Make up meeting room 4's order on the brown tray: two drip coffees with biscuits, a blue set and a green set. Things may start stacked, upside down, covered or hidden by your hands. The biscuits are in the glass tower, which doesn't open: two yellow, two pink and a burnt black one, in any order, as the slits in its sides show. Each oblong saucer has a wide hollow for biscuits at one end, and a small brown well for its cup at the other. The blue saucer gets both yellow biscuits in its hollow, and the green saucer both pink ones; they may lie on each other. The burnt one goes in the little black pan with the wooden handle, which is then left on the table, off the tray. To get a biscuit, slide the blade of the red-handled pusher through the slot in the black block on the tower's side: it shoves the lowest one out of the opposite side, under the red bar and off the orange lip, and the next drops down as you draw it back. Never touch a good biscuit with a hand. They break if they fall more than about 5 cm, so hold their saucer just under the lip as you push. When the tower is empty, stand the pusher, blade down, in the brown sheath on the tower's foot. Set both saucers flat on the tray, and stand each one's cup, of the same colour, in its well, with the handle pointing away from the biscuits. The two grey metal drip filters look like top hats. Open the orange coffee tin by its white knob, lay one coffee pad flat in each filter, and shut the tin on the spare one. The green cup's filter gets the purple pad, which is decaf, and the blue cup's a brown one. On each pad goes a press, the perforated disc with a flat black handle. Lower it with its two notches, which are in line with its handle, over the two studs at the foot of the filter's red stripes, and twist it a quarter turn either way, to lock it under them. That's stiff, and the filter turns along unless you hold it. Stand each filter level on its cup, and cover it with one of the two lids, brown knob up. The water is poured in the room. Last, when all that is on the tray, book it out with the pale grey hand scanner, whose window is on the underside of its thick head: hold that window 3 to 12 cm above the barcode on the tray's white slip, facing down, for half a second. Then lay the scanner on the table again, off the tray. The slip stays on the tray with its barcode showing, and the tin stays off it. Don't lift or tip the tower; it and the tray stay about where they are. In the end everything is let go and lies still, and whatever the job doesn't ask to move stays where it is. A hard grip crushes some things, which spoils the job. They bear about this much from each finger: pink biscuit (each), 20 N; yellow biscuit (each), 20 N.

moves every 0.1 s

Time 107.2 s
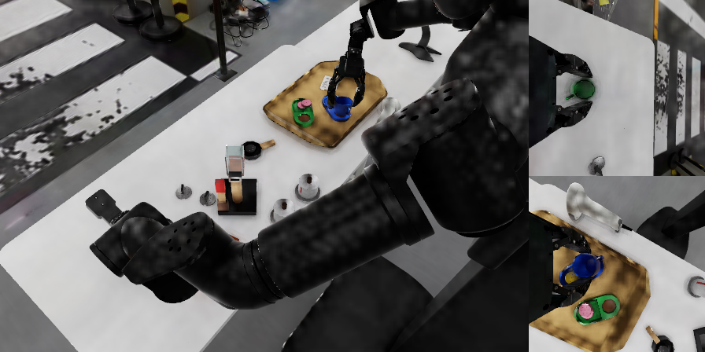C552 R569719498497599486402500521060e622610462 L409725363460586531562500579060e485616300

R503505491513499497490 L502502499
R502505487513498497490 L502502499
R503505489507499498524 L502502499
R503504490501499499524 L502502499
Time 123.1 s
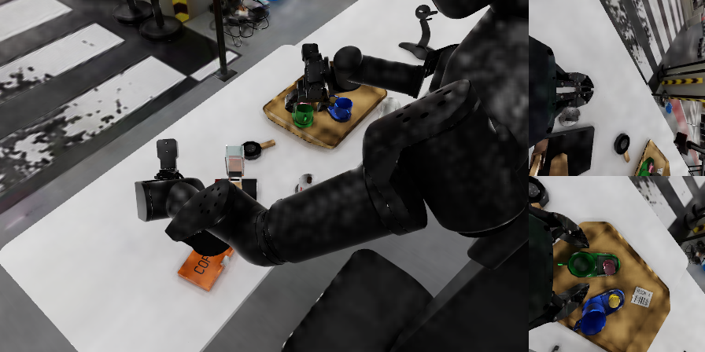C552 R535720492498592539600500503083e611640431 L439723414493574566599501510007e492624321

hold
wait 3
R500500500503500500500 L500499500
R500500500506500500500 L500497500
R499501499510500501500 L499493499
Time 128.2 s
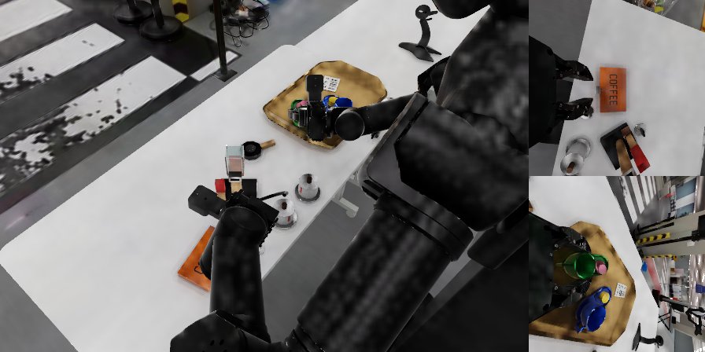C552 R535719491496559580600500504060e612643425 L479713350477597512547500588043e499615267

R499503503486500499490 L499499502
R499504504485500499490 L499499502
R499503502491499500524 L499499502
R499501500498499500524 L499499502
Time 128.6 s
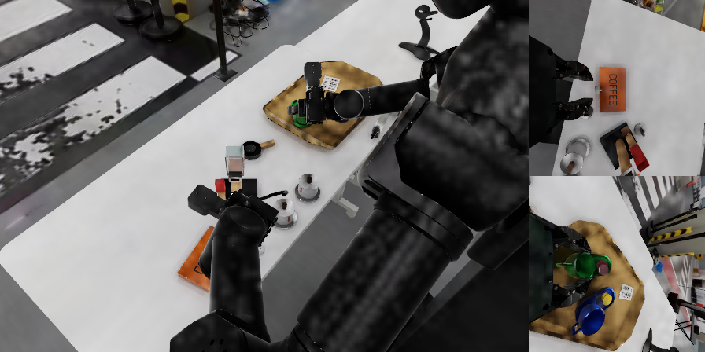C552 R535720493497571571600500504066e614641430 L479712350477597512547500588044e499615267

R500501498500500500522
R500501498500500500511
hold
R500501498
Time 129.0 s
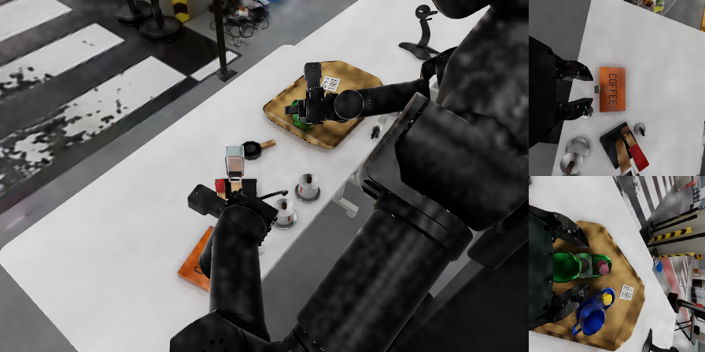C552 R535720492497571571600500504083e614641429 L479712350477597512547500588044e499615267

hold
hold
hold
hold
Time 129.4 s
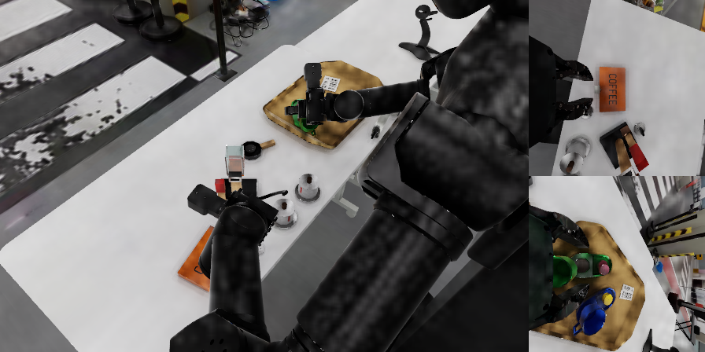C552 R535720492497571571600500504083e614642429 L479712350477597512547500588044e499615267

hold
hold
R500498500 L496503502
R500497500 L492507505
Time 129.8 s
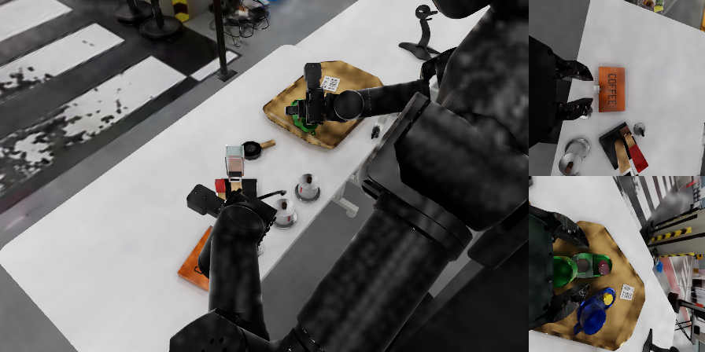C552 R535720492497571571600500504083e614641429 L478713351477597512547500588044e499616268

R500493501 L489513507501499500500
R501490501 L489518507
R500488494498497499500 L493520503
R500487487497494498500 L496519501
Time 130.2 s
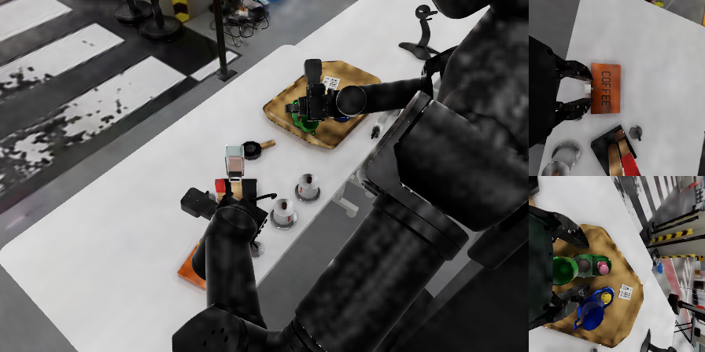C552 R535716490496572570600499507083e617641431 L474719354477597513546499589044e499619271

R501487473496488497489 L499514499
R501490459494483496489 L501510499
R502493444491478494479 L501505500500500500475
R501493436490474493484e528494505 L502503500500500500475
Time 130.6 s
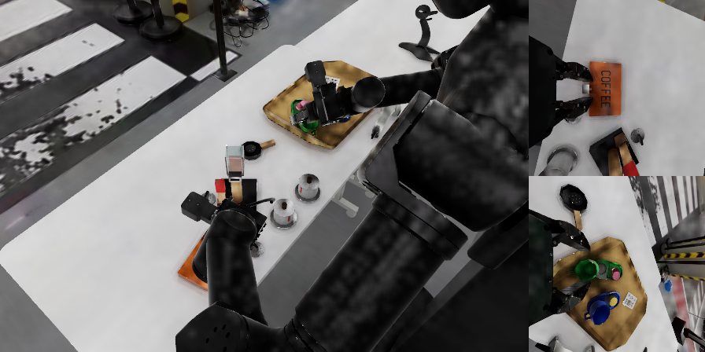C552 R535712472485579559594494532068e627638435 L474723354477597512546499589033e500621273

R501492433490473493477e523494504 L501502500500500500480
R502493432489473493484 L501502499500500500492
R502492434490473493478 L502501499500500500495
R502492434490473493485 L502501499500500500495
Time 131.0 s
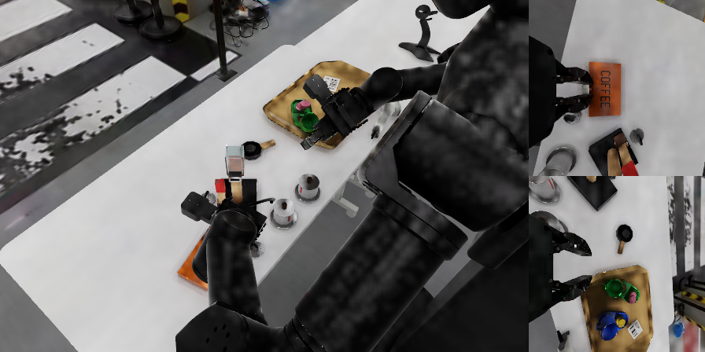C552 R536710443475589537574493567044e632636437 L473723354477596512546500589024e500621273

R500491435490473493484 L502501499500500500495
R500490436490473493490 L502501499500500500505
R500491444492476495492 L502501499
R499492450493479496495 L502501499
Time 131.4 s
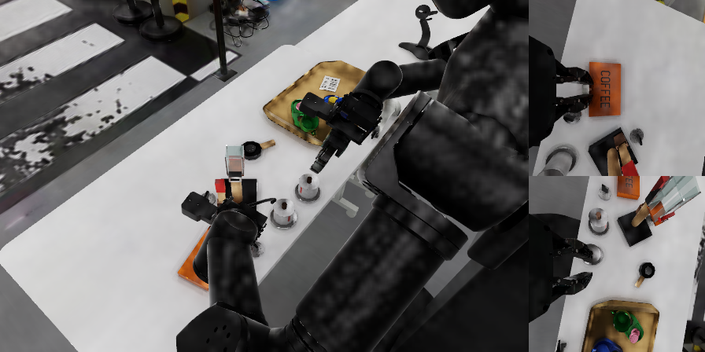C552 R538707418475595516546498589031e628635440 L473723354476596513546500589024e500621273

R499495465495486497500
R498496478497491498500
R500499491499495498500
R499499497
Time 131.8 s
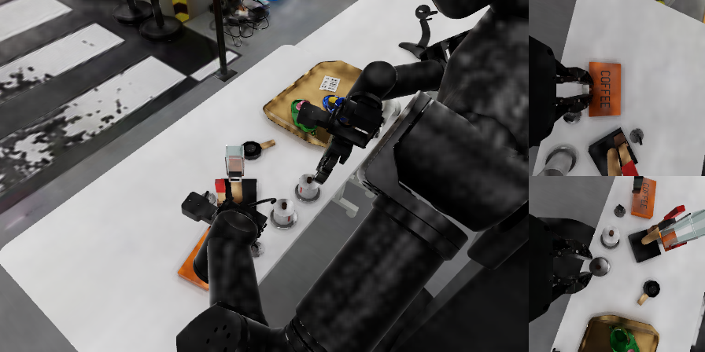C552 R537706410476597509535500594030e624635440 L473723354476596513546499589024e500621272

hold
hold
hold
R496503503 L500497500
R492506505 L499494501499500499500
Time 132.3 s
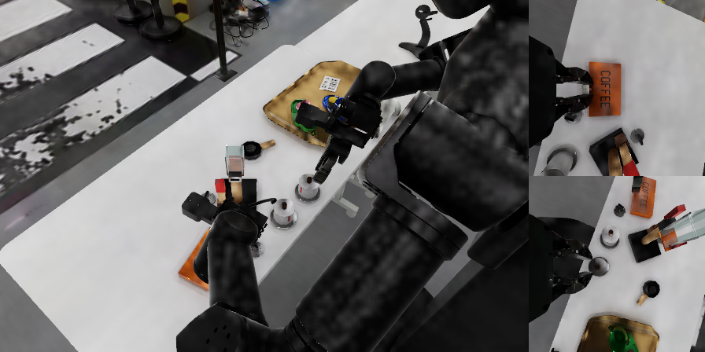C552 R537707410476597509535500594030e623635440 L474723353477597512546500589024e499621272

R488511507500501501500 L495485503
R487514508 L489476506
R491516506 L482470510
R493516505 L479470511
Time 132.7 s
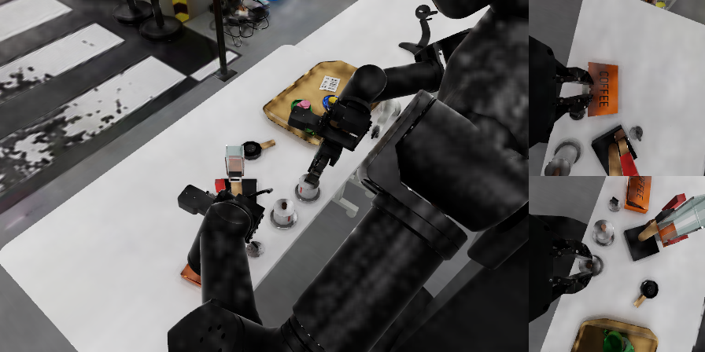C552 R532713413475597509536500593030e620636439 L473716354480597511546500589024e497618272

R497512502 L476471513
R499507501 L473472514
R499503500500500500470 L470475516
R499502500499500500470 L469477516
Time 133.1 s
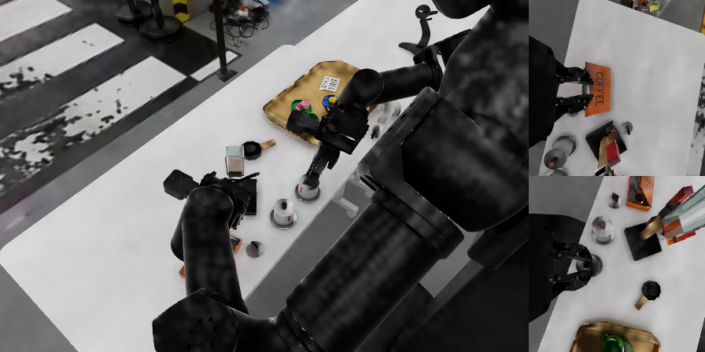C552 R532715413476597509535500594018e619636438 L467708358480597511547500588024e494617275

R499501500499500500478 L467480516
R500500501500500500486 L466483516
R500500500500500500486 L466487516
R500500500500500500486 L466490516
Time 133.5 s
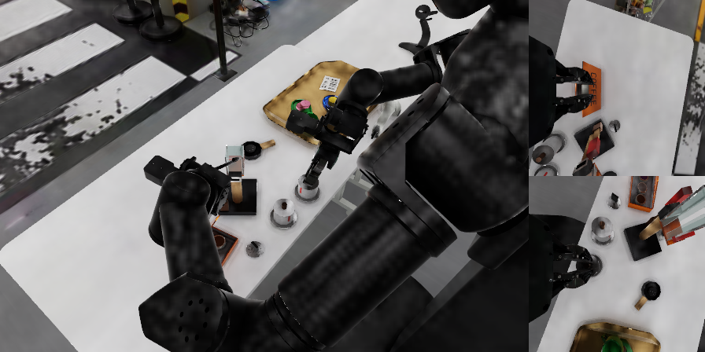C552 R532715413476597508535501594014e619636439 L456703363479597512547500588024e491616281

L468495515
L471500513
L475505511
L479507509
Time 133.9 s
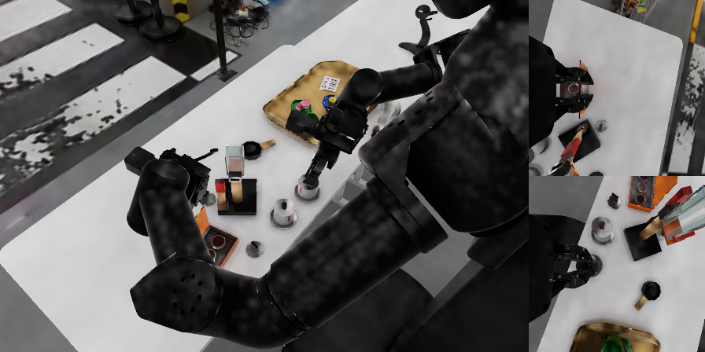C552 R532715413476597508535501594014e619636439 L446703369477597513546499589024e488617289

L484509506
L487510505
L491509502
L495507500
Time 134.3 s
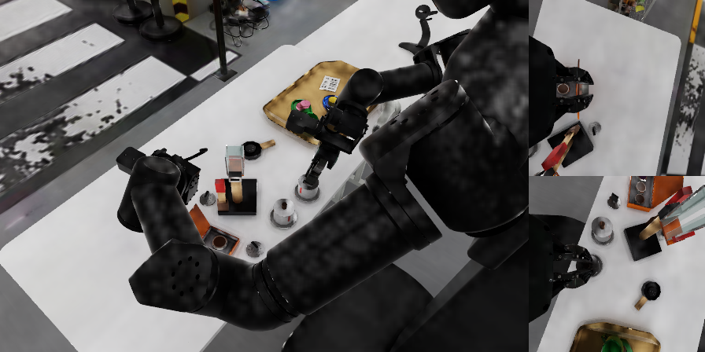C552 R532715413476597508535501594014e619636439 L441706371477597512546499589024e487617295

L498504500499501500515
L498500501499500500515
L496496502500499501512
Re499497504 L494494503501499501505
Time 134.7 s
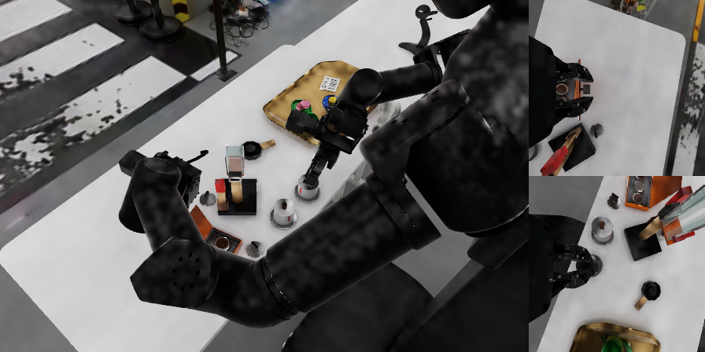C552 R531715413476597508535501594014e619636439 L442708370478597511546501589037e487618296

Re499497504 L494495503
L494495502
L495496502
L497497501
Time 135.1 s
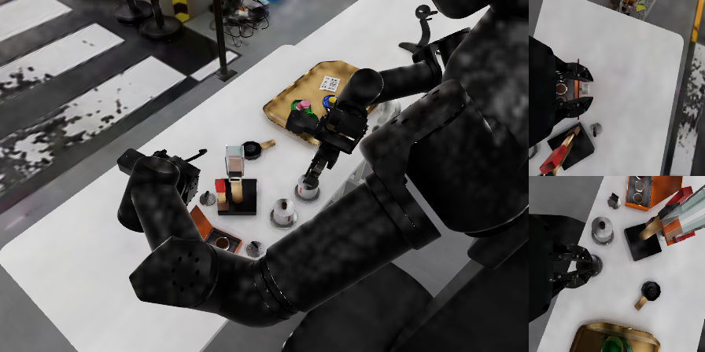C552 R531715413476597508535501594014e619636439 L441707371478597511546500589038e487617296

L498498501
hold
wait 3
R500499500
R500497500
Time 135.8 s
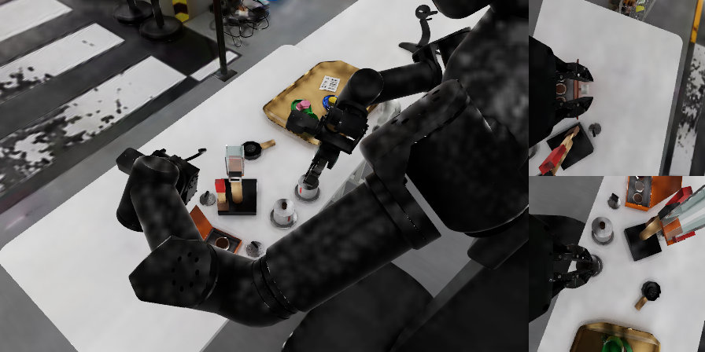C552 R532715413476597508535501594014e619636440 L441707371478597511546500589038e487617296

R500493501
R499489501
R497485505
R495483507
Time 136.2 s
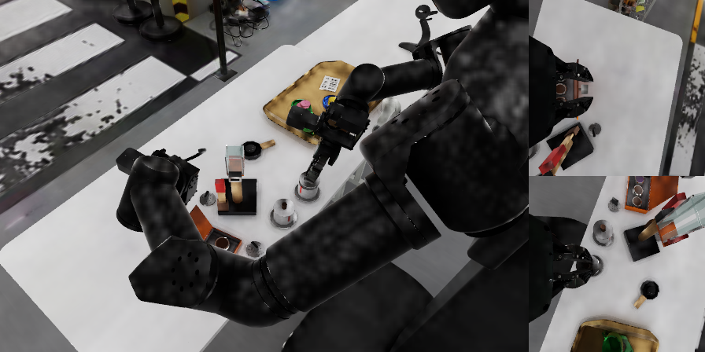C552 R532711413476597508535501594014e618635441 L441707371478597511546500589038e487617296

R488486520
R483490529
R478506540
R477521542
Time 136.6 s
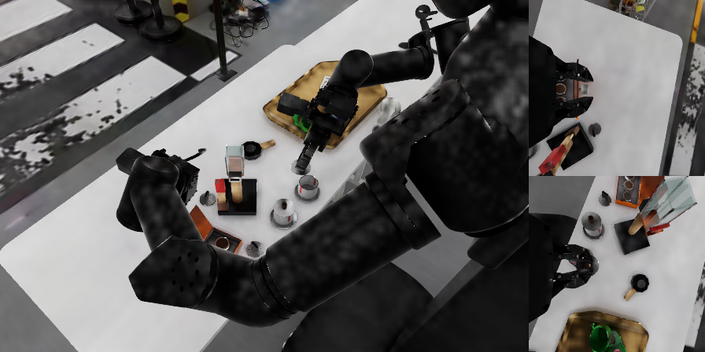C552 R525711425475597508535501594014e614632444 L441707371478597511546500589038e487617296

R482533535
R487537526501500500490
R493533514
R496526508
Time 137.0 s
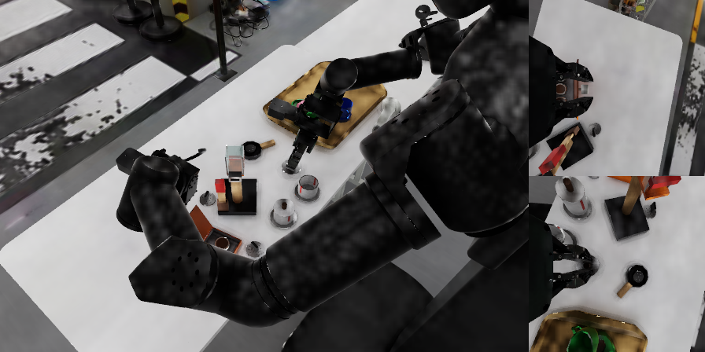C552 R520724434475596509535501594014e608631444 L441707371478597511546500589038e487617296

R497516501
R499509500
R499503499500500500524
R499501499501500500524
